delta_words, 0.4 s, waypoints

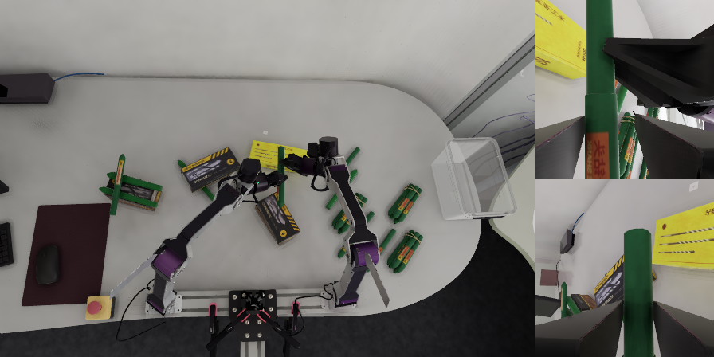R 112 1126 456, -75 58 32, 61 80 -2, 24. L 102 1125 400, 75 55 37, 60 -80 -4, 38. Camera 1301, 5 94 33, 100 -5 0

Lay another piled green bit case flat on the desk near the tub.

R down 1 tipaway 0 close 24 L left 8 up 1 near 5 tipnear 1 open 3
